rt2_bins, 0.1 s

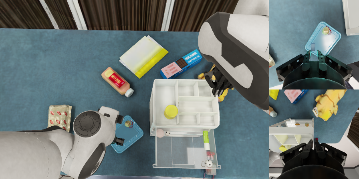R 445 -267 241, -35 -2 -94, 7 -100 0, 5. L 282 93 35, 2 -5 -100, -23 -97 5, 26. Camera 184 -22 852, 37 4 -93, 9 -100 -1

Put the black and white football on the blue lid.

0 128 128 128 128 128 128 255 126 127 141 125 130 129 179
